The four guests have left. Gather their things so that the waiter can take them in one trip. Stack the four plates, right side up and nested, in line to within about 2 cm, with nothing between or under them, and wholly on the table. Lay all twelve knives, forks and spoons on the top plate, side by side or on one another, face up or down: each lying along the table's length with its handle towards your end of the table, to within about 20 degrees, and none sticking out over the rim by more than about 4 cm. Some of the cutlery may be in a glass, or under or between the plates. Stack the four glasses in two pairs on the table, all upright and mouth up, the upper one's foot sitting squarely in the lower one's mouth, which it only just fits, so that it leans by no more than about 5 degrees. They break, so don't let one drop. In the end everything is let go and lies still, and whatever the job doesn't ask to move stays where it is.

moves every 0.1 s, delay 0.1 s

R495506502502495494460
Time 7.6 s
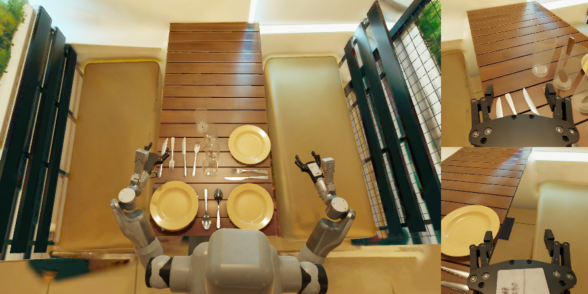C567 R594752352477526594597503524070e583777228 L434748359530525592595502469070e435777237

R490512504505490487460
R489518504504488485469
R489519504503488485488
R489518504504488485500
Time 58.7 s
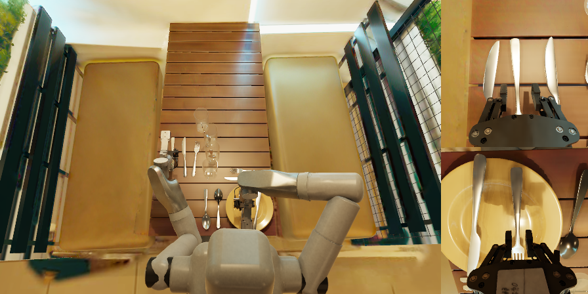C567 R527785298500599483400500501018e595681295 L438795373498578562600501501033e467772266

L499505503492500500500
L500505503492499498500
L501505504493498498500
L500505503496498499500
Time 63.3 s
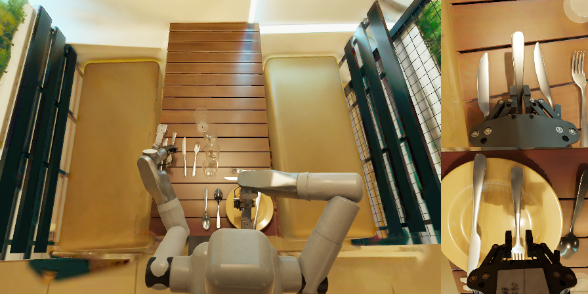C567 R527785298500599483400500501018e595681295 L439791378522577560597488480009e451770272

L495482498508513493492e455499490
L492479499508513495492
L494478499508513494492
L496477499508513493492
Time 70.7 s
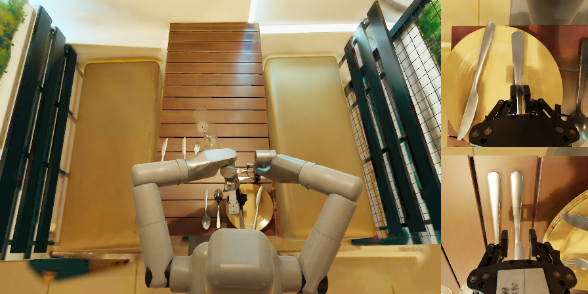C567 R545795340500600500501500400028e596688297 L523788297519585450402522499009e439701309

L502521499
L499513500500499501514
L500504498500500500510
L501500498500500500507e504493500
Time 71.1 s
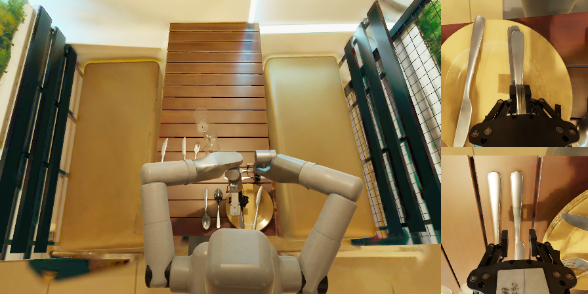C567 R545795340500600500501500400028e596688297 L524794297518585450402521500018e444702310

L500499499e504492500
L498490502
L499483502
L499487503
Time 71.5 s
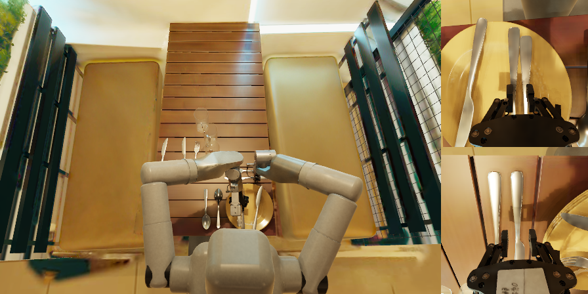C567 R545795340500600500501500400028e596688297 L524790298518585450402520500018e445699310

L499489502
L499488501e501486498
L500487502e503484498
L498491503
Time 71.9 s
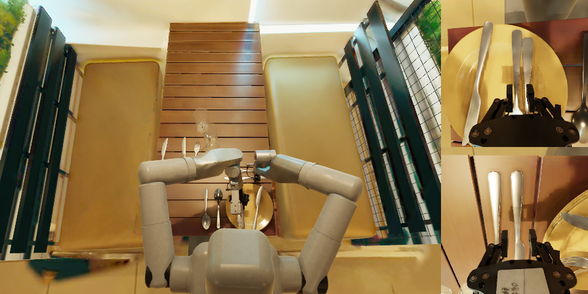C567 R545795340500600500501500400028e596688297 L524785299518585450402521500018e445695310

L498493501
L498494500
L499493501
L499493501e503489498
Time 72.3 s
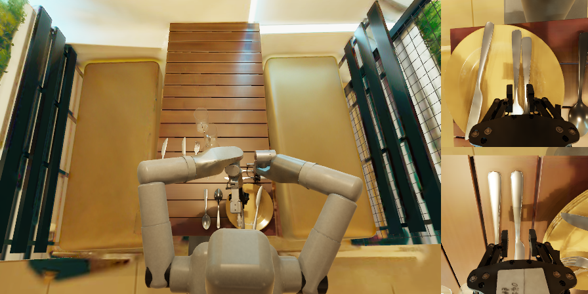C567 R545795340500600500501500400028e596688297 L523783299518585450402520500018e445691309

L500494501e504488498
L499498501
hold
hold
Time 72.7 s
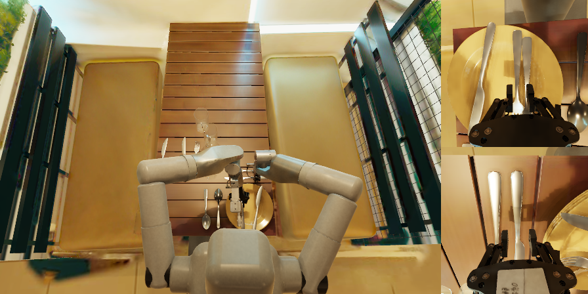C567 R545795340500600500501500400028e596688297 L523781299518585450402521500018e446689308

hold
R500502500
R501505500
R501507500
R501508501
R502508501
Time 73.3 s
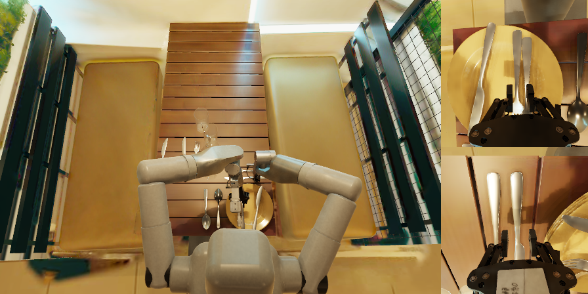C567 R545797340500600500501500400028e596690298 L523781299518585450402520500018e446689308

R502508501
R501506500500501500500
R501506500
R501507500
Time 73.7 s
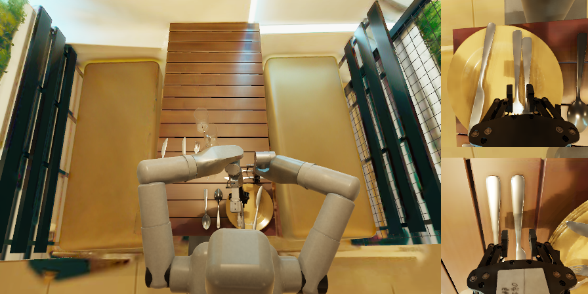C567 R545800340500600500501500400028e596691298 L523781299518585450402521500018e446689308

R501507500
R501507500
R501508500
R501508500
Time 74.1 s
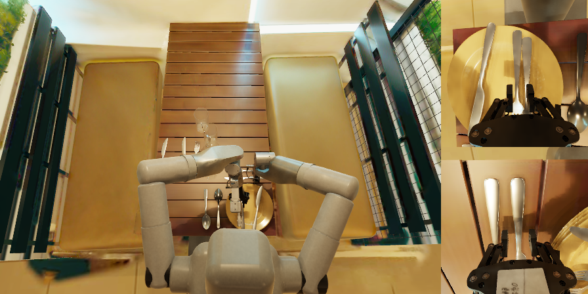C567 R545803340500600500500500400028e596693299 L523781299518585450402521500018e446689308

R501506500
R501504500
R500503501
R500503501
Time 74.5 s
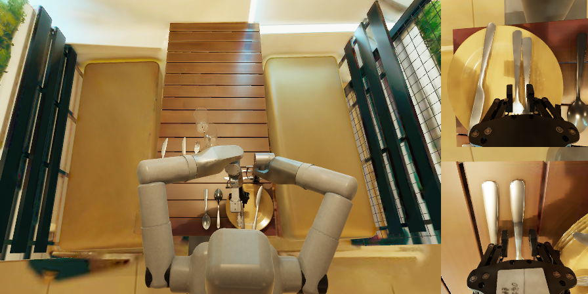C567 R545804340500600500500500400028e596694299 L523781299518585450402521500018e446689308

R501503500
R501504500
R501504499
R501505499
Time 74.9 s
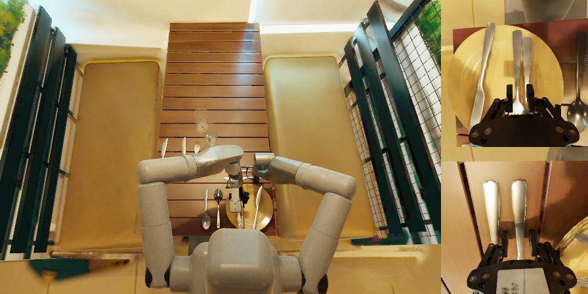C567 R545805340500600500500500400028e595694299 L523781299518585450402521500018e446689308

R500504500
R500503500
R500500500
hold
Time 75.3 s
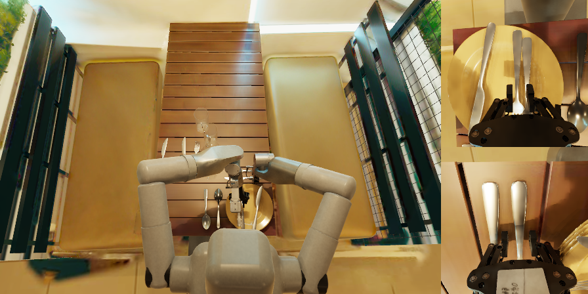C567 R545806340500600500500500400028e595695299 L523781299518585450402521500018e446689308

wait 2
R500500500500500500493
R500501500500500500493
R500501500500500500487
R500502500500500500490
R500502500500500500482
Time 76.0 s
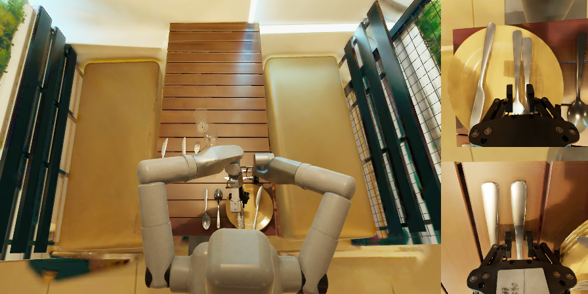C567 R545806340500600500500500400014e595695299 L523781299518585450402521500018e446689308

R500502500500500500486
R500492500500500500490
R500482500500500500490
R501472501501500500490
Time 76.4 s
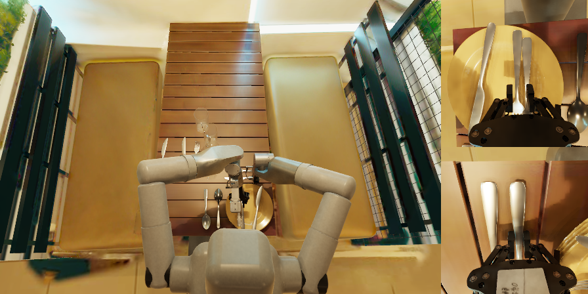C567 R545803340500600499500499400011e595693299 L523781299518585450402521500018e446689308

R501468501
R500479502
R500492502
hold
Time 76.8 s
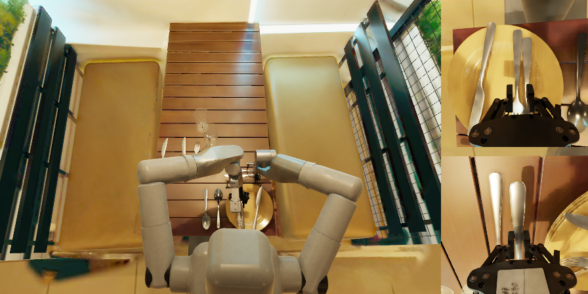C567 R545796340500600500500500400011e596689297 L523781299518585450402521500018e446689308

hold
L498486502502500500517
L497472503503501501517
R501497495501505499490 L496464508505501501510
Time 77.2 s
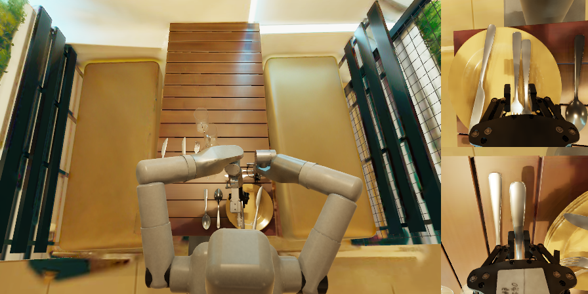C567 R545795340500600500500500400011e597689297 L522776299517586451402520501033e445685307

R502495490501509498490 L495464509505500501500
R499494489502510498490 L495464509505500501500e499465485
R500495488503512498490 L492466512505500501500e500464483
R499497483502513498490 L487469517506500502500
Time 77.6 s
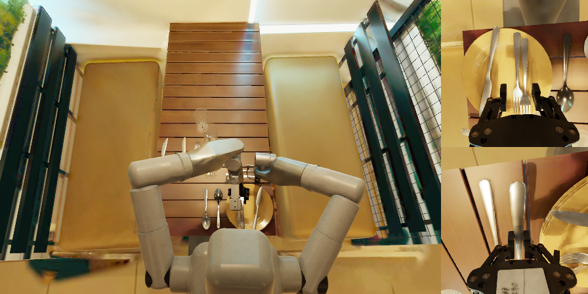C567 R546793336504600504484504401011e599689296 L520762302515588456402518503034e443674302

R499499484501511499490e506503497 L487474515505500501500
R498499483502512498490e504503498 L486478518504500501500e498478485
R503497482504516495490 L483479521504500501500e501477484
R500498478504517497490 L478485528506499502500
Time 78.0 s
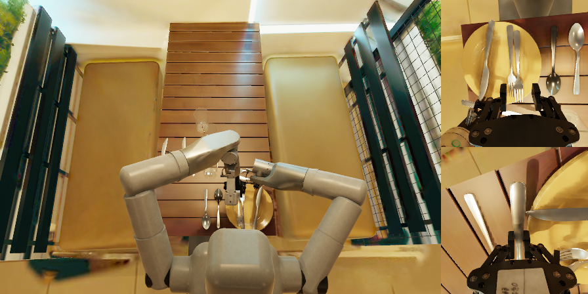C567 R546793329509599505463508407011e601690295 L514752308513591460401516504034e442666297

R503497478504518496490 L477488528505499502500
R503496477504520495490e479462499 L476493528504499501500e496492493
R504495478505520494490e472457500 L477496527504499501500e497493494
R508494481505518493490 L475498528505499502500
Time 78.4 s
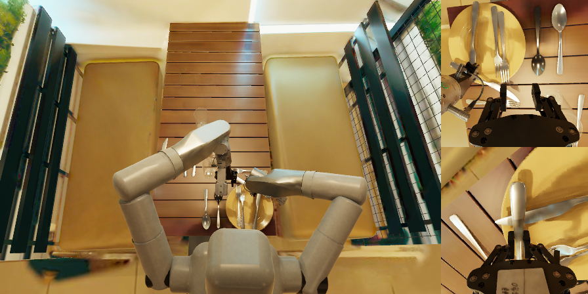C567 R546792319515599507439515422011e597683294 L505749319512593466401514505034e440662294

R506495481504517494490 L476499528505500501500
R504496481504517494490 L476499528504500501500
R503496481504517495490e493496501 L476500527503499502500
R503497481504517495490e498502502 L476500527504499501500
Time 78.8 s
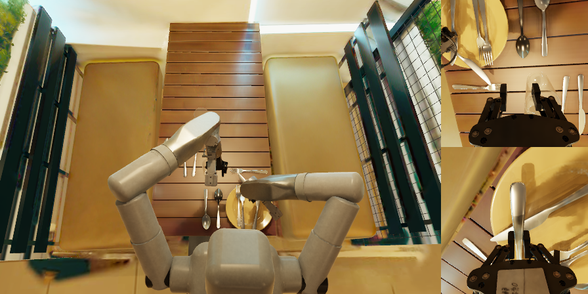C567 R549790311525597507422525443011e590674294 L495749330509595472401512507034e437663294

R501498478503517497490 L475501527504500501500
R501498478504517496490 L476501526504499501500
R501497479504517495490 L476501527504499501500
R501496479504517496490 L476504526504499501500
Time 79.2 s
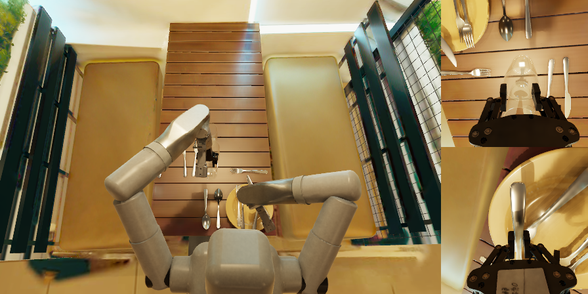C567 R549789302532595504411531468011e588674295 L485749340508597477401510508034e435666295

R502496480504517496490 L475507526504499502500
R502498479503517496490e481489500 L478512524503500501500
R501500479503517496490e478489500 L479516524503499501500
R503507487504515495490 L483521519503499500500
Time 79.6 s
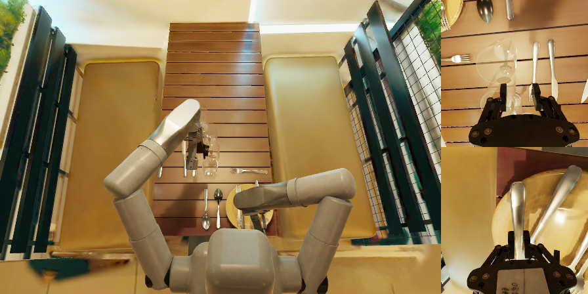C567 R550788293537593499407537495011e582672296 L475754350505598483401506508034e432671297

R502516490503514496490 L486524517504500500500
R501520493501508498490 L490529512503500500500
R501520498 L493531509503499500500
R501511500500500499514 L496533505503499500500
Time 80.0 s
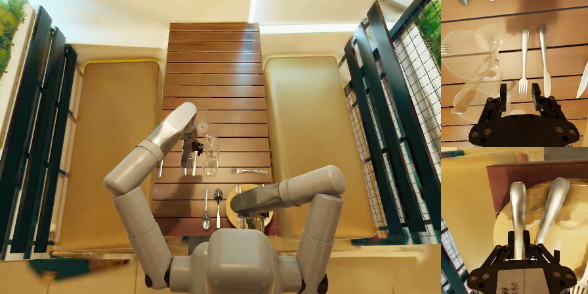C567 R550795290540592497409540507011e578674298 L470765357503599489400504509034e428678300

R500504500500500499509 L498534503503500500500
R500501500500500500507 L498535501503500500500
L498535501503500500500
R499492500 L499532501502500501500
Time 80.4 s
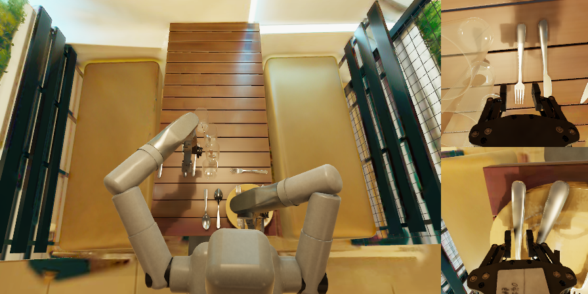C567 R550796290540592497409540507020e577675298 L468779358502600495400502509034e425686302

R498486500 L500527500502500501500
R497485502 L500521501
R498486501 L500517500501500499500
R498487501 L499513501502499500500
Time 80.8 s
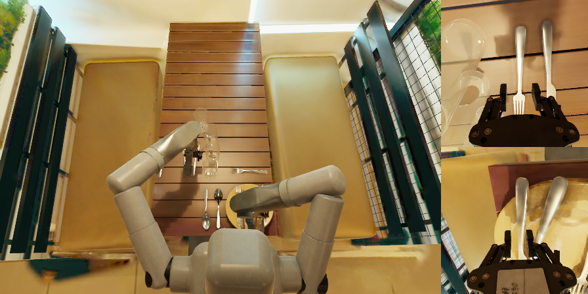C567 R550790290540592496409540508020e578672297 L468789359500600497400501510034e425691303

R498489501 L500510500
R498491501e495488494 L500508500
R499492500e493487493 L500507501501500500500
R500492502 L500506502
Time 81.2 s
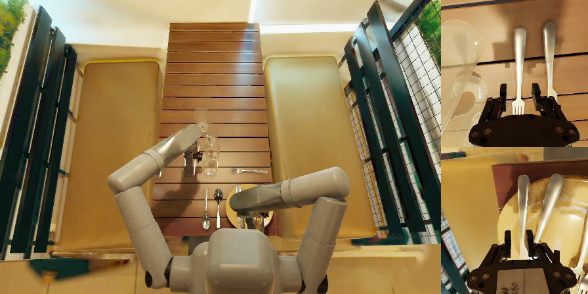C567 R549786290540592496409540508020e578669295 L468792359500600499400500509034e424693303

R500493501 L501506501
R499493500 L500506501501500500500
R499494500 L500504501
R499497501e495494497 L501502500
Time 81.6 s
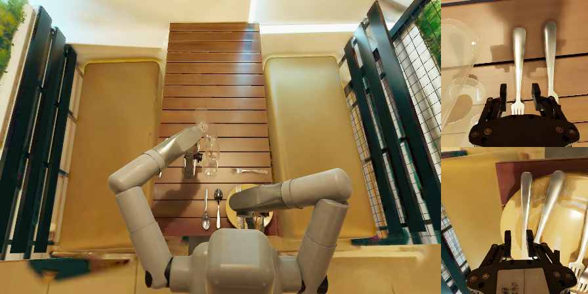C567 R549784290540592496409540508020e578666293 L468795359500600499400500510034e424695304

Re494495498
hold
hold
hold
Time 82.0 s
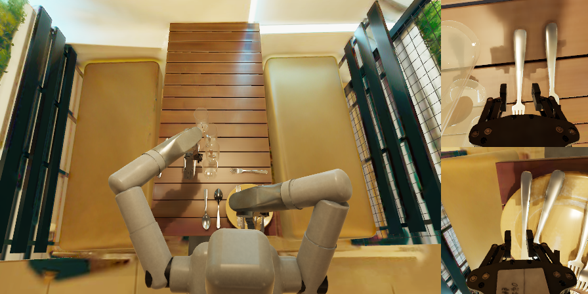C567 R549783290540592497409540507020e577665292 L468795359500600499400500510034e424696304

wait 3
L498510500
L497519498500501500500
L497523496
L498521497
L499515498
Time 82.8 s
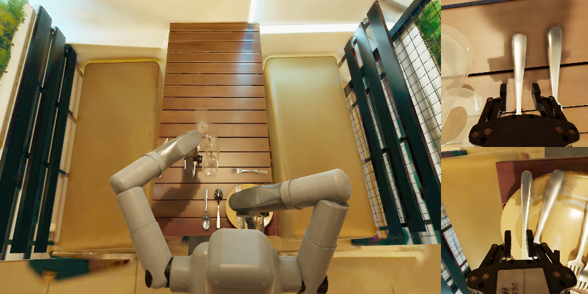C567 R549783290540592497409540507020e577665292 L467802359500600500401500510034e424699304

L500511498
L500506500500500500486
L500504499500500500486
L500502500500500500483
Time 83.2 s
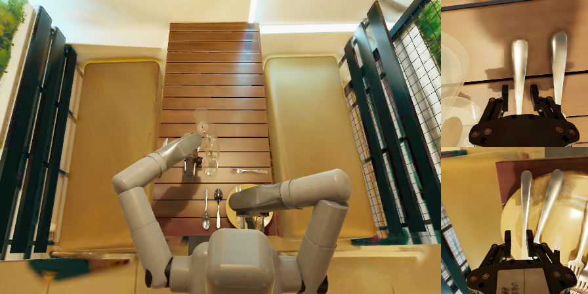C567 R549783290540592497409540507020e577665292 L467805358500600500401500510022e424701305

L500502499500500501490
L499502499500501501483
L499503499500501501487
L500493498499500500490
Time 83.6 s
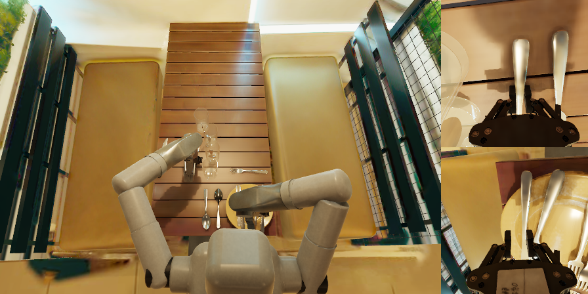C567 R549783290540592497409540507020e577665292 L467805359500600500401500510011e424700304

L500483498499500500490
L499473501500501501490
L498469501
L499480501
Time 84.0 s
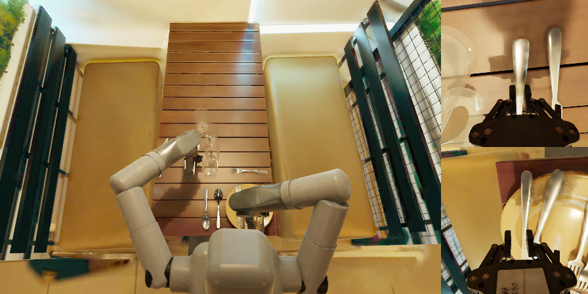C567 R549783290540592497409540507020e577665292 L468797358500600499401500511011e424697304

L498493501
L498500499
L498500499
L498500499
L498500499
L498500499
hold
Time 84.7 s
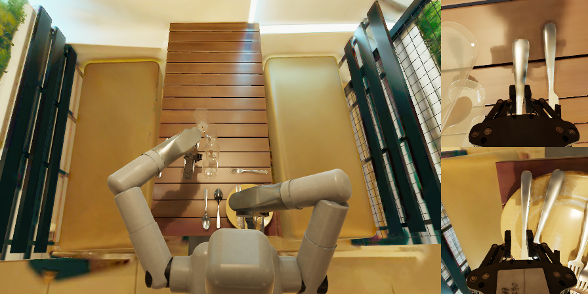C567 R549783290540592497409540507020e577665292 L467795358500600500401500511011e423695303

hold
hold
R495498507497504506516 L496500488
R489495515494509512516 L492499477
R487494521494512514510 L490501470
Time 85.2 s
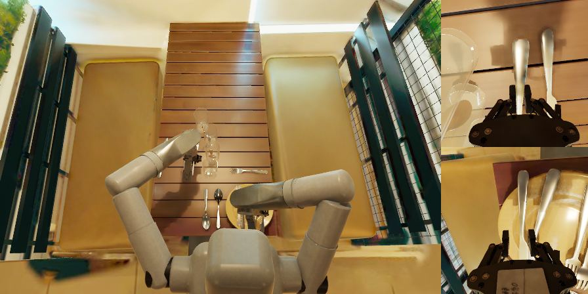C567 R546782293532594490406533510034e582666291 L466795354500600499401500511011e420694301

R487495521494511514500 L489502468501499500490
R488495520494511515500 L489504465
R488495520493512515500 L489504465499499499490
R488495520493512514500 L489504466499498499490e474507481
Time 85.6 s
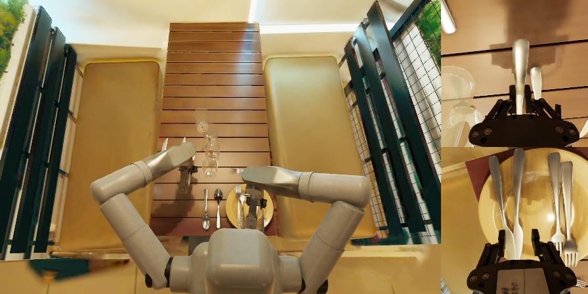C567 R540780301509597477404515523035e593670290 L461796340500600499400500509011e410692294

R487495520494512514500 L489504467e475509480
R487495520493511514500 L495504465500499499490
R488495520493511515500 L496503464500498500490
R488495520494511514500e518523501 L499501464
